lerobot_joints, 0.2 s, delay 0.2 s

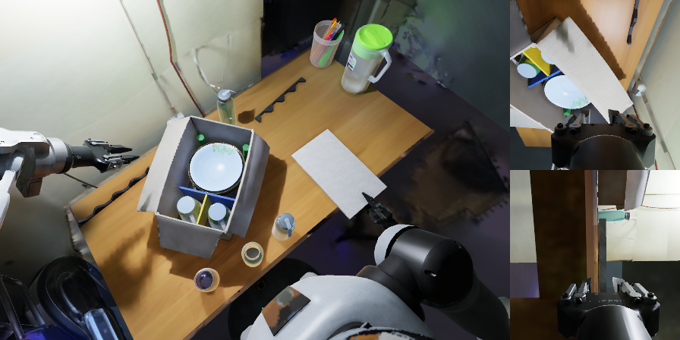R joints -122 70 50 69 -77 24 70, 121 -490 5, 100 -2 0, 0 0 100, 37. L joints -47 -55 99 -68 106 -17 -58, 612 69 312, 7 -60 -79, 99 12 0, 32. Camera 147 11 963, 30 -25 -92, -63 -77 0
{"right_j1.pos": -122.3, "right_j2.pos": 69.5, "right_j3.pos": 49.7, "right_j4.pos": 69.0, "right_j5.pos": -76.9, "right_j6.pos": 24.2, "right_j7.pos": 70.3, "right_grip.pos": 36, "left_j1.pos": -46.9, "left_j2.pos": -55.1, "left_j3.pos": 98.8, "left_j4.pos": -68.2, "left_j5.pos": 105.7, "left_j6.pos": -16.7, "left_j7.pos": -58.1, "left_grip.pos": 31}

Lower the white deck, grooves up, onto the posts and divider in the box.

{"right_j1.pos": -122.3, "right_j2.pos": 69.4, "right_j3.pos": 49.8, "right_j4.pos": 69.2, "right_j5.pos": -76.8, "right_j6.pos": 24.2, "right_j7.pos": 70.1, "right_grip.pos": 0, "left_j1.pos": -46.9, "left_j2.pos": -55.1, "left_j3.pos": 98.8, "left_j4.pos": -68.2, "left_j5.pos": 105.7, "left_j6.pos": -16.7, "left_j7.pos": -58.1, "left_grip.pos": 31}
